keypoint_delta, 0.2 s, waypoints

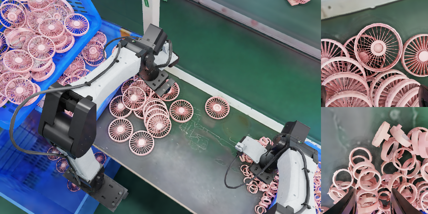R 313 809 120, 1 100 1, 66 -1 75, 35. L -11 748 402, 24 96 17, 69 -4 -72, 96. Camera 868, 0 93 38, 100 0 0

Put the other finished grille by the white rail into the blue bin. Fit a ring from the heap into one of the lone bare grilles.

R499504500502500504495500498 L576501476500502550469495497
